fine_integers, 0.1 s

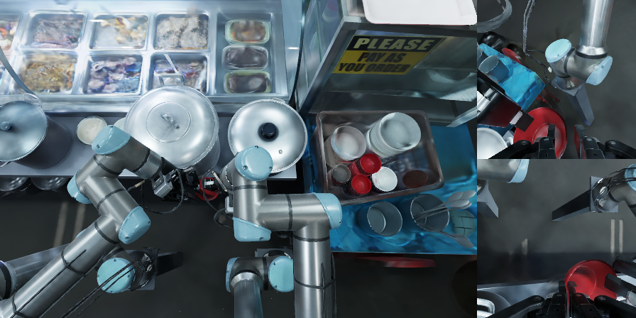R 269 -75 430, 0 31 -95, 0 95 31, 4. L 251 -6 437, -29 -57 -77, -59 74 -32, 26. Camera 112 -132 1242, 30 -1 -95, -1 -100 0
26858,-7507,43006,-47,30970,4999,438,25148,-568,43654,7198,-24816,6726,2597

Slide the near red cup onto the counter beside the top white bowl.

26856,-7502,43006,-57,30974,5003,0,24952,-938,43175,7198,-24828,6754,2665
